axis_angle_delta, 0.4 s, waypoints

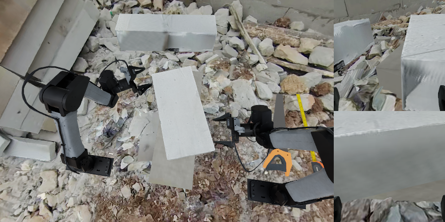R 221 -154 136, -7 94 -32, 100 8 0, 98. L 451 208 158, 53 -84 -10, -85 -53 -4, 97. Camera 52 -3 831, 32 11 -94, 14 -99 -7

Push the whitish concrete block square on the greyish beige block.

right position: -0.9 1.4 -0.1; rotation: 0.36 0.71 -0.60 3.6; gripper: 9.8
left position: -0.1 -0.5 -3.7; rotation: 0.10 0.92 0.38 5.3; gripper: 9.8
